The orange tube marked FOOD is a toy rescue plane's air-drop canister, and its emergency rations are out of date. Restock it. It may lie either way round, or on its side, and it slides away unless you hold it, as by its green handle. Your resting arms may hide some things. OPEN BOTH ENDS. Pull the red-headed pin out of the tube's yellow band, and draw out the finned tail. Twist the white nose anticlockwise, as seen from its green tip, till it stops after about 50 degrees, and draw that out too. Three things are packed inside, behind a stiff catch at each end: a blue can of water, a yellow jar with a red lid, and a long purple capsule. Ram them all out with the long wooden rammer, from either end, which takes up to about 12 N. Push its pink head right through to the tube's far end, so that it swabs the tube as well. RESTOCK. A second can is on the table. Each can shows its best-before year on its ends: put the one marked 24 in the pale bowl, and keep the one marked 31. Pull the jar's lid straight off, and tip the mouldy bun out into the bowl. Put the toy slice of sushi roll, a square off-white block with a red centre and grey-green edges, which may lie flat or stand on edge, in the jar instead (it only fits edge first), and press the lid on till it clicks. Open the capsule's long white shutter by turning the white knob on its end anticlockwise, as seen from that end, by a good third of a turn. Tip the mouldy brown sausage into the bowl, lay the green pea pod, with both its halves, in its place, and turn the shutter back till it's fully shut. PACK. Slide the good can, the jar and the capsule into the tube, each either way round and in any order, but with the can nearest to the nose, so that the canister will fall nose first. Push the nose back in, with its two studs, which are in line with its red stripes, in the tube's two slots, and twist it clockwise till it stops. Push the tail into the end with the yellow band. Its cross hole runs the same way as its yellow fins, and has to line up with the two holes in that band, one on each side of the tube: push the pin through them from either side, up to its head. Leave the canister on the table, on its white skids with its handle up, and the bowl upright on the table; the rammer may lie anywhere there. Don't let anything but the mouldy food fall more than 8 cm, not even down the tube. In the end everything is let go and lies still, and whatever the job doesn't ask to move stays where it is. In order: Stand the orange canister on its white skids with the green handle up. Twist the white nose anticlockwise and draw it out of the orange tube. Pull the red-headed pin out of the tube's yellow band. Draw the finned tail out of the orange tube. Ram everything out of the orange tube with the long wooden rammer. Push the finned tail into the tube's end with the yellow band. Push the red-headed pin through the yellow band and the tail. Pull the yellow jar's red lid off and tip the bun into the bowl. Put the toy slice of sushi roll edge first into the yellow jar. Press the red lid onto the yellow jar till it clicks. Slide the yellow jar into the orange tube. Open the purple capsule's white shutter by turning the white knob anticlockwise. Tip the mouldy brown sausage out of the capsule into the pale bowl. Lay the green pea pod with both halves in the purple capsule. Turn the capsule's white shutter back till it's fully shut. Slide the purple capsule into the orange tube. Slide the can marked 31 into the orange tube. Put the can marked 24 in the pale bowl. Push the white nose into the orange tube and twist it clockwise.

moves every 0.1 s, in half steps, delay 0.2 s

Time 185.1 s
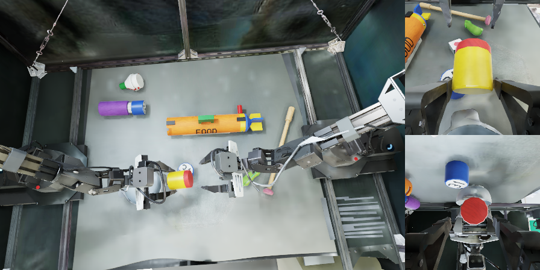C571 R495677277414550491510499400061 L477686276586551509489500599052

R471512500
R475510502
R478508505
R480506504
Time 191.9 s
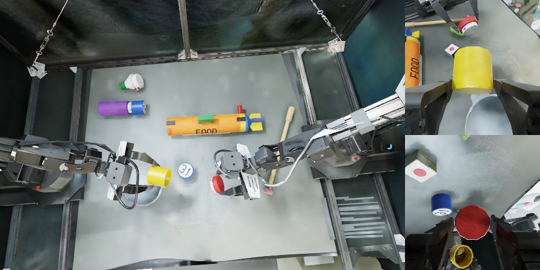C571 R511681270436572473516478404052 L463670278580559489528479594052

R526512472499492455490 L448500511512536512490
R523520473503492455490 L451514510508538515490
R522522473506492454490 L452526509503538517490
R521524470508490455490 L457536507493536519490
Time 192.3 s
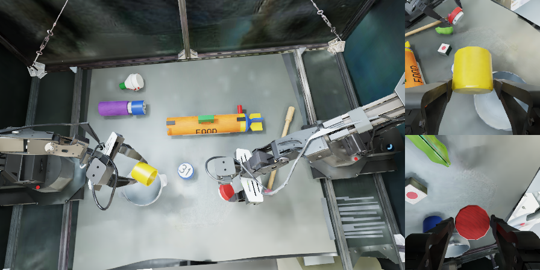C571 R517684265461587470513472405052 L452670280571566475555471579052

R521524470510492454490 L463544505487534523490
R518526471514494456490 L471550502478530523490
R516526474518494457490 L479548501472526522490
R516528474519494458490 L488540503473518520490
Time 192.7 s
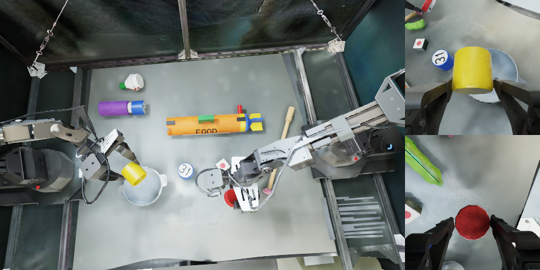C571 R521687261484595474510475404052 L445677281556572460572480566052

R515528478521494459490 L492534503477512520490
R513532482525494461490 L497526501492508523490
R512530484526496463490 L497520501504506524490
R510534487525498470490 L502508501519504526490
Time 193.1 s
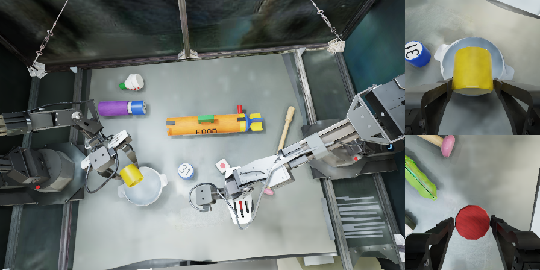C571 R524692258509599486509485401052 L442685281542574447580498560052

R507536490523498473490 L504498500529502527490
R503534493516498481490 L509490500535502525490
R500532496510500489490 L511488501536504521490
R498522499504502495490 L513488501538504522490
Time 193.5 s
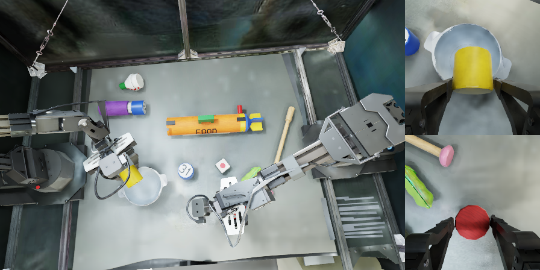C571 R527699256526597500510497400052 L441686281527587459580503560052

R498518499 L513486501538504522490
R497508497 L513488500537504524490
R499504497 L513490500539502525490
L514490498538502527490
